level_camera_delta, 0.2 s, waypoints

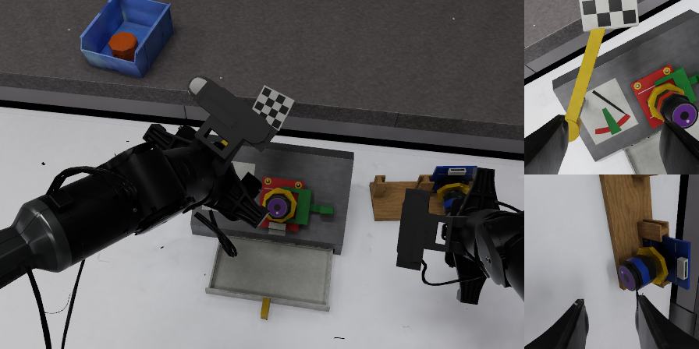R 256 645 372, 9 82 57, 13 -58 81, 31. L -42 552 404, 25 72 65, 78 24 -58, 61. Camera 758, 0 81 58, 100 0 0

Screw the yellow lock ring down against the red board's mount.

R500500500500500500499 L515498479489481493501
